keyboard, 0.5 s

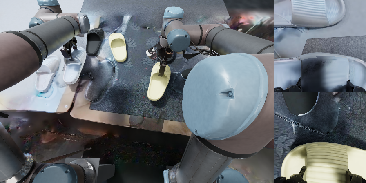R 127 674 461, -5 97 -22, -21 -23 -95, 71. L -386 673 576, -1 99 -12, 9 12 99, 76. Camera 760, -1 90 44, 100 1 0

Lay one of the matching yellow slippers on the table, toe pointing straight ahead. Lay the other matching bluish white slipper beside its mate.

R> a3 f16 s2 q2 z16 L> a24 f34 s9 q1 x34
